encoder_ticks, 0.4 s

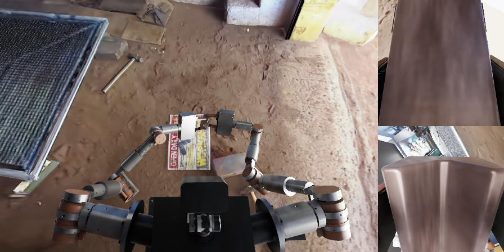R joints -62 108 143 -61 49 96 11, 576 -70 391, 23 97 -7, -53 6 -84, 54. L joints -111 -94 124 -91 -41 42 -89, 539 -40 417, 33 -90 -30, 55 -8 83, 54. Camera -118 30 1543, 50 1 -87, -1 -100 -1
1345,3278,3677,1358,2611,3136,2178,54,789,979,3460,1011,1582,2521,1036,54

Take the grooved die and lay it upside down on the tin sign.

1332,3261,3633,1358,2649,3121,2198,13,787,980,3460,1007,1583,2525,1031,13
